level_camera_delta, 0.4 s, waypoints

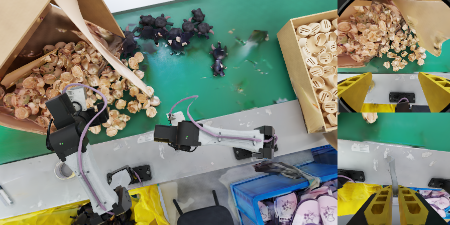R 49 919 43, 0 100 -1, 94 0 34, 8. L -288 788 134, -12 88 45, 98 2 22, 94. Camera 1094, 0 99 16, 100 0 0

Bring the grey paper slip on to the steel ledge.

R496517466501508500492
